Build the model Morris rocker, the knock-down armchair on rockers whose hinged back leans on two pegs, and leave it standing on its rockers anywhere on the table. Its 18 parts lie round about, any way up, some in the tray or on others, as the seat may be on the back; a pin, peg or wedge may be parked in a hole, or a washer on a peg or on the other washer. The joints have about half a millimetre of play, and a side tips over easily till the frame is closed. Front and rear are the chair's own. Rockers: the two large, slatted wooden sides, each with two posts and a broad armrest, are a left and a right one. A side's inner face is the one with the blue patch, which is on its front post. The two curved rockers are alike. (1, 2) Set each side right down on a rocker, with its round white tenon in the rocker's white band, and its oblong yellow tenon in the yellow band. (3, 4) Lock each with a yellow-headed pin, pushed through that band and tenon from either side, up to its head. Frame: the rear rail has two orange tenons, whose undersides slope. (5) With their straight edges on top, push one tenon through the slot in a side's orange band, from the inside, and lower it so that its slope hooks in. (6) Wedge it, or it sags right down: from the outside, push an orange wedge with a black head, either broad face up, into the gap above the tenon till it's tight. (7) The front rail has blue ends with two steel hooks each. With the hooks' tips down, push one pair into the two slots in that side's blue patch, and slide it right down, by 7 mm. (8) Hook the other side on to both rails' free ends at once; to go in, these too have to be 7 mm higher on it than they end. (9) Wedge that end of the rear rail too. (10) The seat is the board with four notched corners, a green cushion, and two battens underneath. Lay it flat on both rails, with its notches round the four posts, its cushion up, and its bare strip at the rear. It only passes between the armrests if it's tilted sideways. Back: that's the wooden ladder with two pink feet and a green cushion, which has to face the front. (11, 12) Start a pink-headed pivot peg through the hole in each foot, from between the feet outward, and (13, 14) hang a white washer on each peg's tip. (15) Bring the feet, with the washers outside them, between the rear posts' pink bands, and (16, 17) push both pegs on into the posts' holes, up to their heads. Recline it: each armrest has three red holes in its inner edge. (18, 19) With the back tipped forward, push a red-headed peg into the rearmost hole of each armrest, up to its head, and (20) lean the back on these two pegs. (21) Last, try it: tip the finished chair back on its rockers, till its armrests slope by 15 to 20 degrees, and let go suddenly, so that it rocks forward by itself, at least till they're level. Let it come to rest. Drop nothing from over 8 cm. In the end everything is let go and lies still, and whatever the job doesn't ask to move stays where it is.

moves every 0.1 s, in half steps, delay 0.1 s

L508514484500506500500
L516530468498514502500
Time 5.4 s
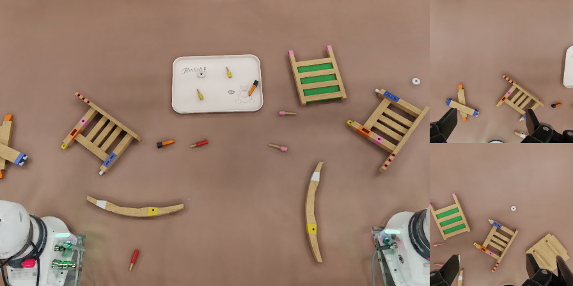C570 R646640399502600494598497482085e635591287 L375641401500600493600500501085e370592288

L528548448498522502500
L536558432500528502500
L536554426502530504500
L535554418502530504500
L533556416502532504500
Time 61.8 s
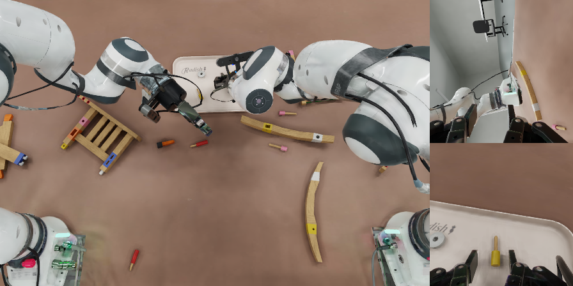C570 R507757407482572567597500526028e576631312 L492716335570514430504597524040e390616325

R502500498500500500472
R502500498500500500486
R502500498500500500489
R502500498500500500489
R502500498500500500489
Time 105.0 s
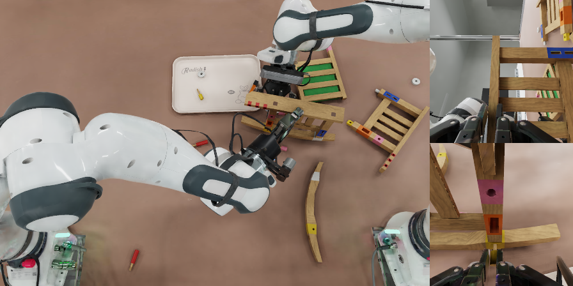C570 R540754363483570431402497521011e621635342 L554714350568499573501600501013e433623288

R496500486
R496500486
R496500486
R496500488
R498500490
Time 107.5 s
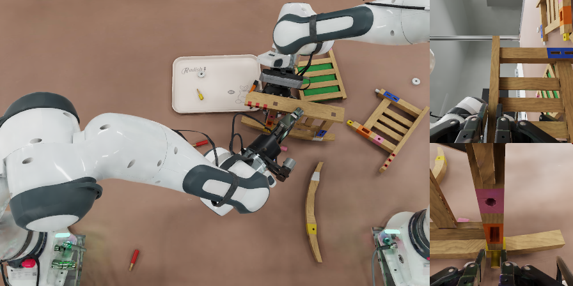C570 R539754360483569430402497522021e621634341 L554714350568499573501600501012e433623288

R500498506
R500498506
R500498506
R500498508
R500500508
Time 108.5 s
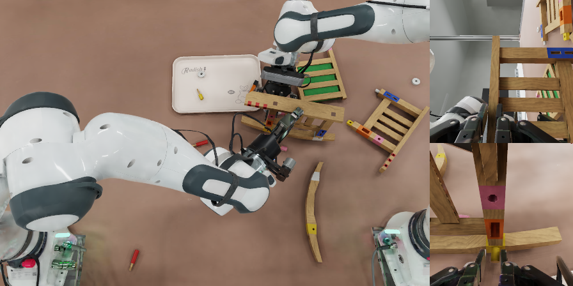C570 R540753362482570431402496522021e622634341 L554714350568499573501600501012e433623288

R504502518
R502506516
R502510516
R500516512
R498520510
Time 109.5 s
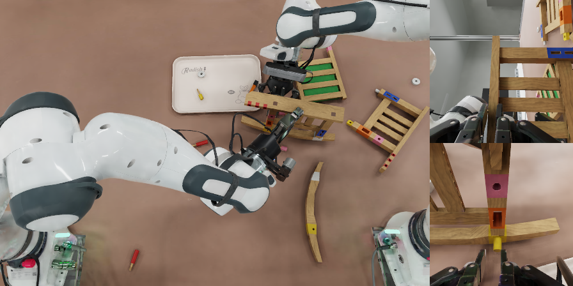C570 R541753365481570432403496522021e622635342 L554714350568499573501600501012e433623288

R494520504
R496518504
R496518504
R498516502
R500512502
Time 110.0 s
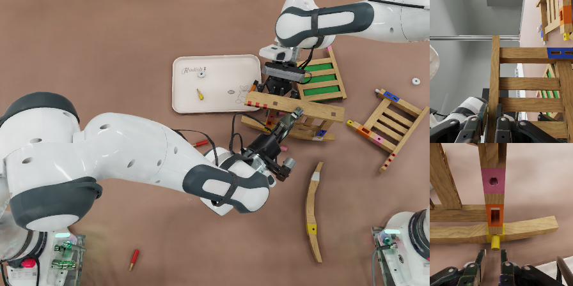C570 R540755366481569430403496522021e621638343 L554714350568499573501600501012e433623288

R502504502
hold
R504494500
R502494500
R502496498
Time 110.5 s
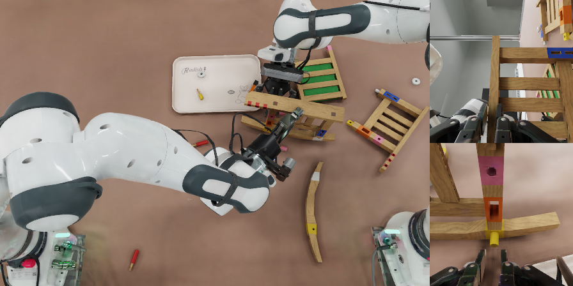C570 R540756366482569430402496521021e621640344 L554714350568499573501600501012e433623288

R502496498
R502496498
R502496498
R502496498
R502496496
R502494496502502498479
R502496496502500498479
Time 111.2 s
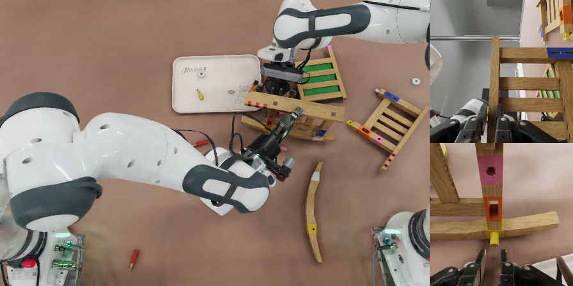C570 R540756366482569430402497521021e621639344 L554714350568499573501600501012e433623288

R502496496502500498479
R504498496500500500493
R504500494
R504502494
R502502496
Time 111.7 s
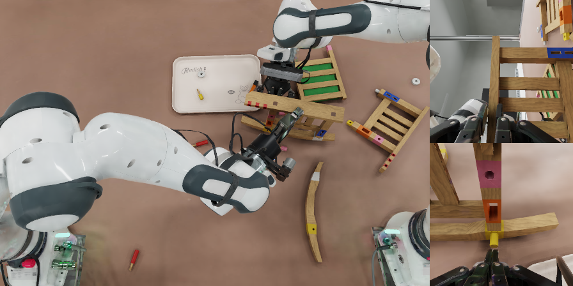C570 R540756366483570430402497521000e621639343 L554714350568499573501600501013e433623288

hold
hold
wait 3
R500502500
R498502496
R496500494
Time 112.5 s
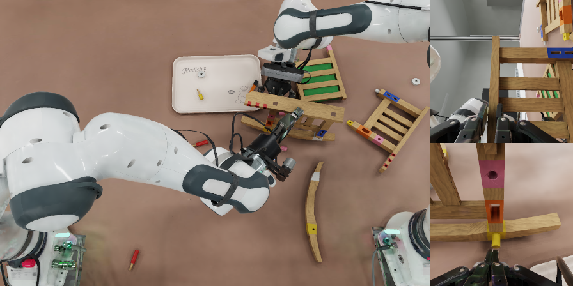C570 R541756366483570430402497521000e621638343 L554714350568499573501600501013e433623288

R494500492
R494498492
R494496492
R492496492
R492496494
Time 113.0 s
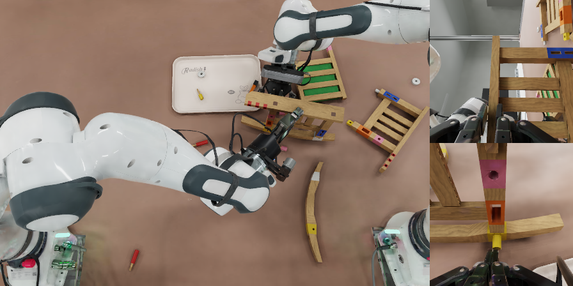C570 R541756365483570431402497521000e621638343 L554714350568498573501600501013e433623288

R492496496
R492496498
R492496498
R492496498
R494496498
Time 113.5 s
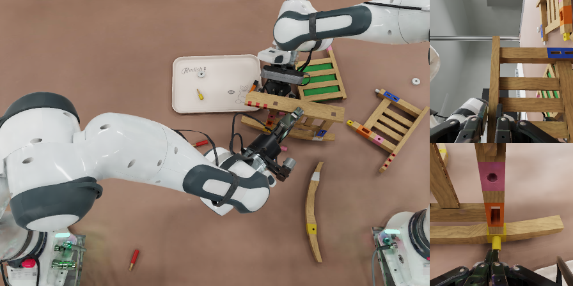C570 R540756364483570431402497521000e621638343 L554714350568498573501600501013e433623288

R496498498
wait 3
R498500502
R500500504
R500500508
R500498512
R500496514
R500494514
R500490518
R500486520
R502480526
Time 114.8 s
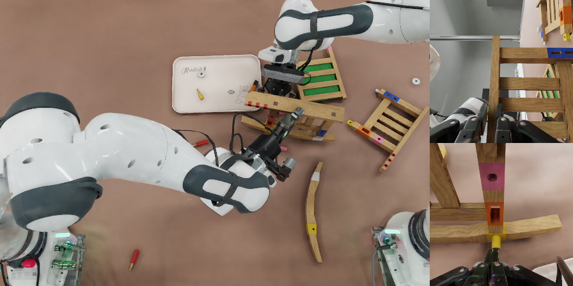C570 R541756365482570431402497522000e622638343 L554714350568498573501600501013e433623288

R504474532
R508464540
R510458546
R510456546
R510460544
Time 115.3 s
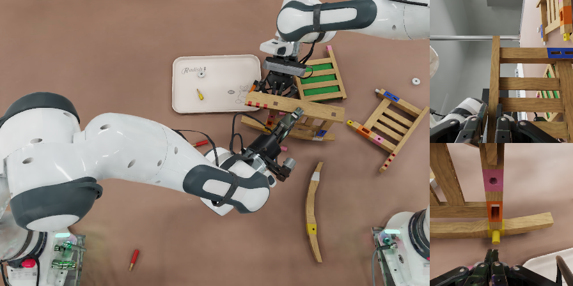C570 R542751370482570431403496522000e622637343 L554714350568498573501600501013e433623288

R506472532
R504484522
R502492514
R500496510
R500500510
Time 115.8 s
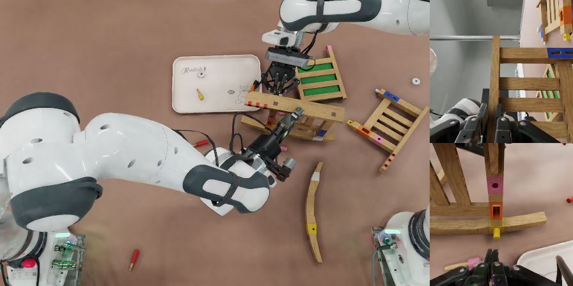C570 R543747374482570431402496522000e623637343 L554714350568498573501600501013e433623288

R498504508
R496508506
R494512502
R496512502
R498510502
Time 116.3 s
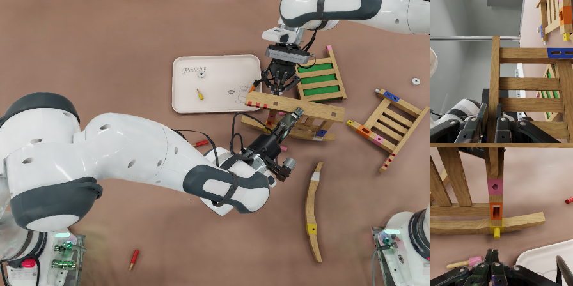C570 R542746374482569430403496522000e622638344 L554714350568498573501600501013e433623288

R502506502
R504502502
R506500502
R506498502
R506498500
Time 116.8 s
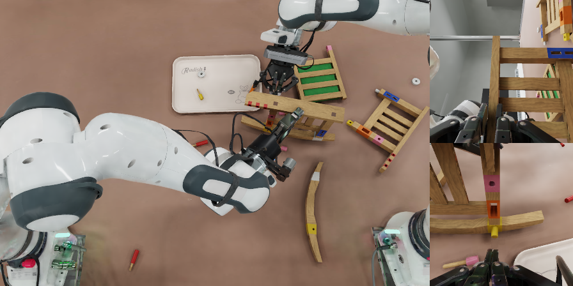C570 R542747375482569430402496522000e622640344 L554714350568498573501600501013e433623288

R504498500
R504498498
R504498498
R502498498
R502498498
R502498498 L500500500500500500516
R504498498 L500500500500500500516
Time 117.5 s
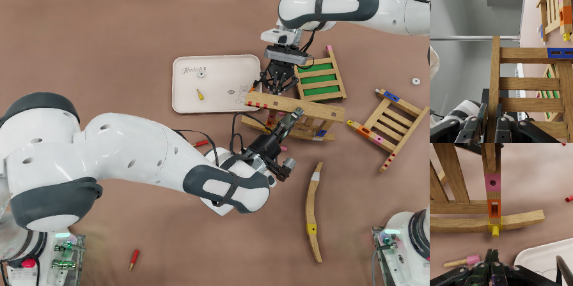C570 R542747375482569430402496522000e622639344 L554714350568498573501600501013e433623288

R504498498 L500500500500500500516
R504498498 L500500500500500500509
R502498498
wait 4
R502500496
hold
L496502498
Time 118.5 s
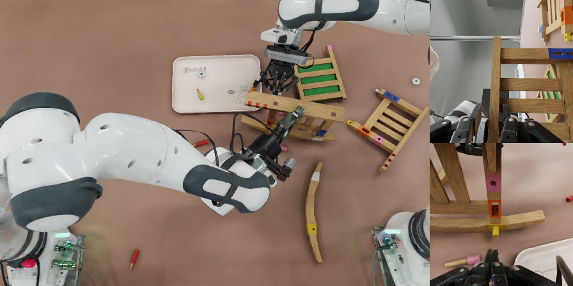C570 R542747375483570430402497521000e622639344 L555713350568498573501600501028e433623288

L496502498
L494502496
L492500494
L490500492
L488500492
L486498492
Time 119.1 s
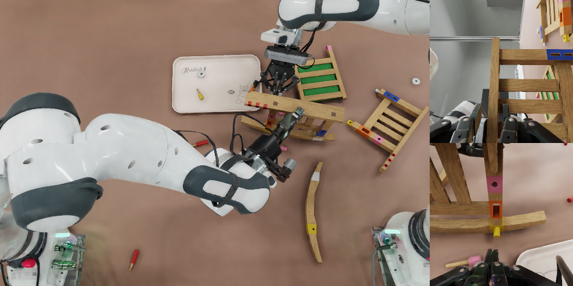C570 R543747374483570430402497521000e622639344 L555714349569499573501600501028e433624288

L484496492
L480494490
L478494488
L470492480
L462490472
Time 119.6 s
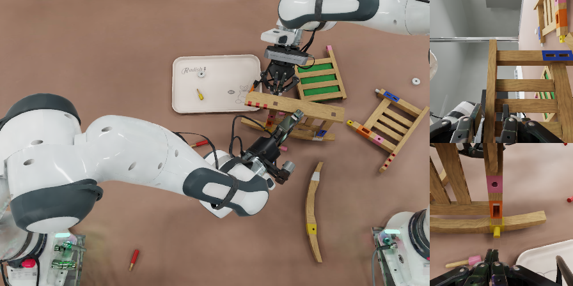C570 R543747374483570430402497521000e622639344 L554715348569499572500600501028e433623287

L456488466
L454484466
L454484468
L458484474
L464482482
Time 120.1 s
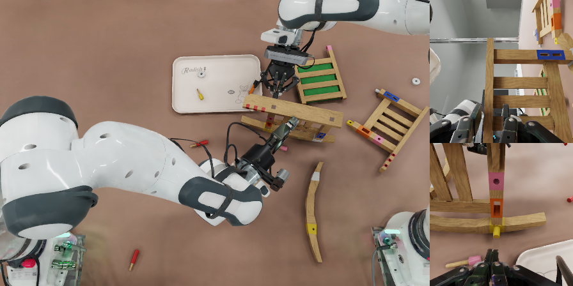C570 R543747374483570430402497521000e622639344 L550716343569498572500600502028e432621285

L468482484
L468484484
L468484482
L468484480
L472484482
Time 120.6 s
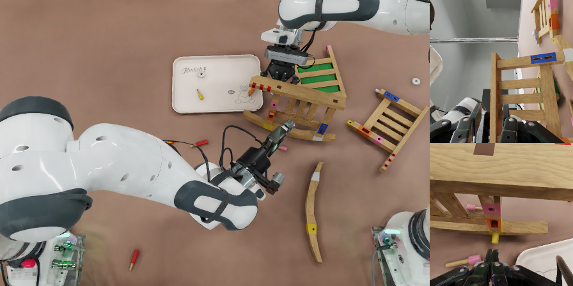C570 R543747375483570431402497521000e622639344 L547716341569498572500600502028e431620284

L476482486
L480482490
L482482494
L482484494
L482484494
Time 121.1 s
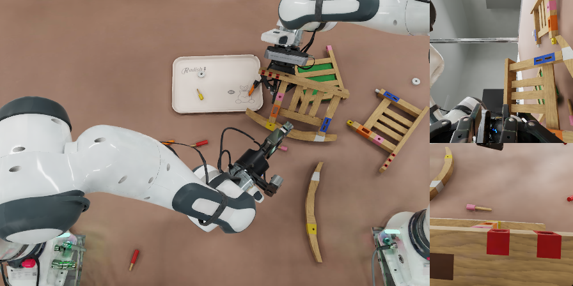C570 R543748374483570431402497522000e622639344 L546716340569498572500600502028e431619283

L484486494
L488488496
L492494500
L496498504
L500504504
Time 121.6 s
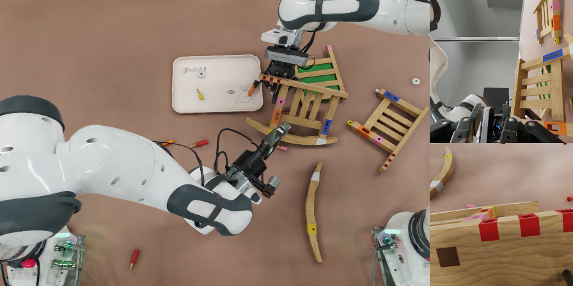C570 R543748374483570431402497522000e622639344 L544713339569498573501600501028e429617283

L502506506
L504506504
L504504502
L504504502
L506504500
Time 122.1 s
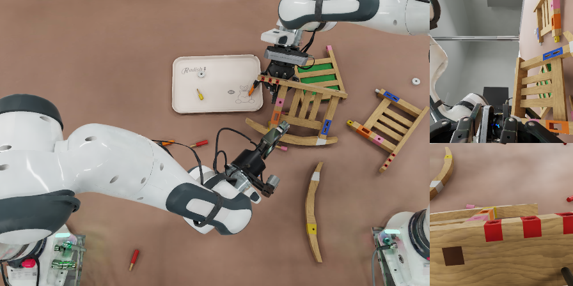C570 R542747374482570431402497521000e622639344 L543713339568498573501600501028e429617283

L506504500
L506504500
L504504500
L504504500
L504504502
L506502502
L506500502
L506500502
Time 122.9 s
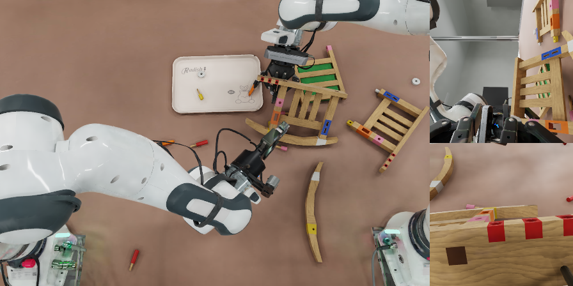C570 R542747374482570431402497522000e622639344 L543714339568499573501600501028e429617283

L506498500
L504500500
hold
hold
hold
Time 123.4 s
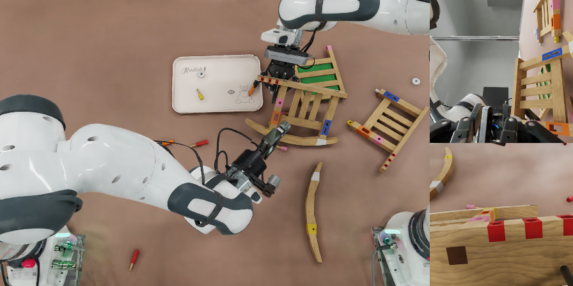C570 R543747374482570431402497521000e622639344 L544714339568498573502600501028e429617284

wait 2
L508500508494498504500
L516502518486496506500
L530506532474492512500
L538508546466488518500
L546508554460486522500
L550506556456486522500
L552508554454486522500
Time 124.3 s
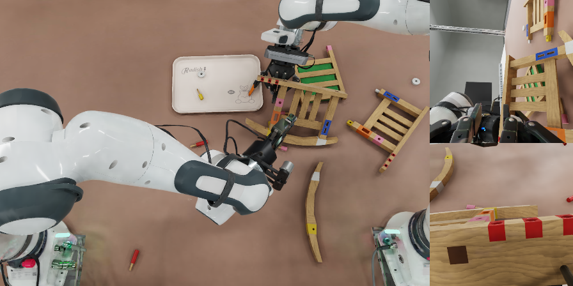C570 R543747374482570431402497521000e622639344 L550715347562519576494598481028e429618288

L556512552454486522500
L560518550454488522500
L564522550454490522500
L568524548456490520500
L566522546458492518500
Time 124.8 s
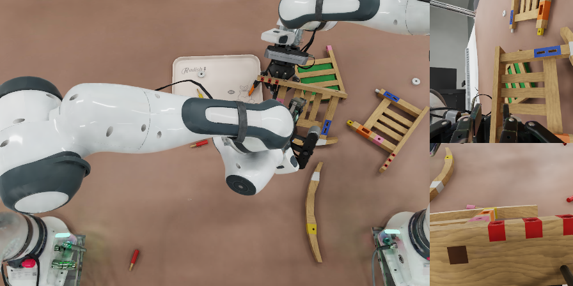C570 R543747374482570431402497521000e622639344 L558716358549549572484586452028e429622296

L558520532468496512500
L554518524472498510500
L548514516476498508500
L544510512478498508500
L538506512482498506500
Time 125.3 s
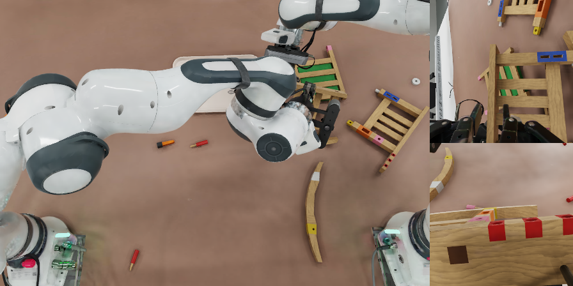C570 R542747374482570430402497522000e622639344 L565719364541565564481574436028e432631303

L530504510488498506500
L526504508488500506500
L524504506488500506500
L524502506488498506500
L524502508488498506500
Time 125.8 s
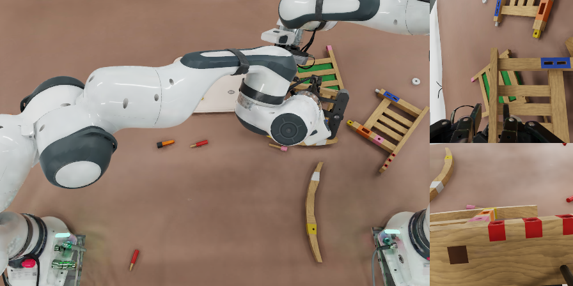C570 R542747374482570430402497522000e622639344 L568720367537571559480569430028e434637306

L520502504492500504500
L516502500494500502500
L512502496
L510500492
L508498490
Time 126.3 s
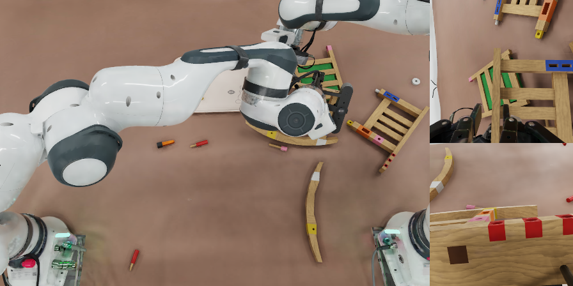C570 R542747374482570430402497522000e622639344 L569720369536573558481567428028e435641307

L508496490
L506498492
L506498496
L504500498
hold
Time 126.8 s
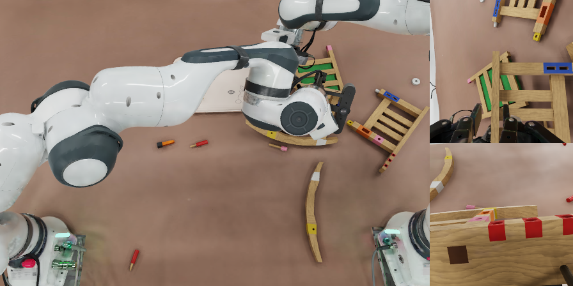C570 R542747374482570430402497522000e622639344 L570720368536574557479565427028e435641307

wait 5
L500500500
L500502502
L502506504
L502508508
L504510508
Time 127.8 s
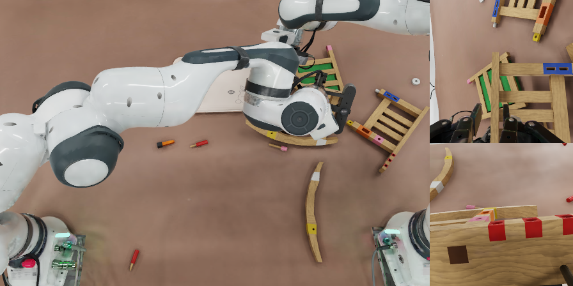C570 R542747374482570430402497522000e622639344 L570720368536574556479565427028e435642307

L506510510
L506510510
L506508510
L506508508
L506508508
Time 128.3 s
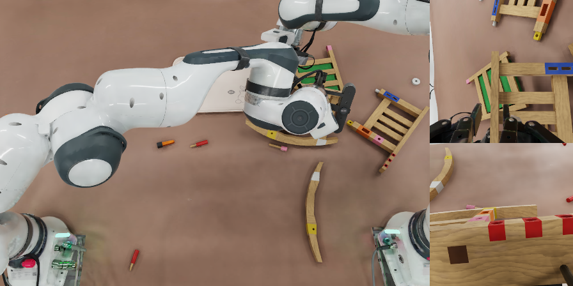C570 R542747374482570430402497522000e622639344 L571722369536574556479565427028e436644307

L506508508
L506508508
L506508508
L508508508
L508508508
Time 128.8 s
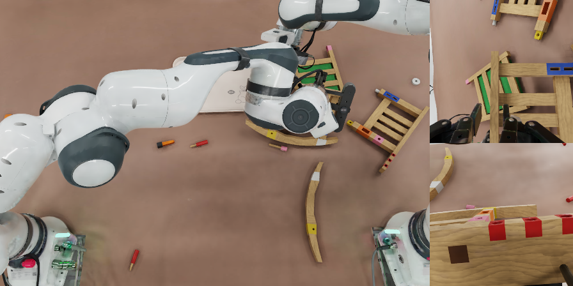C570 R542747374482570430402497522000e622639344 L572723370536574556479565427028e437646308

L508508508
L506508508
L506508508
L506508508
L506508508
